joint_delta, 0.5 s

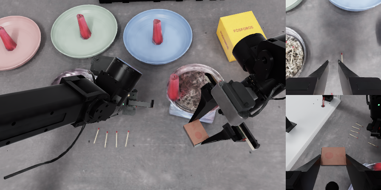R joints 20 95 63 -61 -48 -96, 213 -86 125, -32 69 -65, 91 42 0, 48. L joints -39 100 56 -19 -16 -27, 326 91 47, 49 -7 -87, -15 -99 0, 19. Camera -6 -4 705, 46 6 -88, 1 -100 -6

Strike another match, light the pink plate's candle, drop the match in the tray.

R500500500500500500493 L458527524484471441501
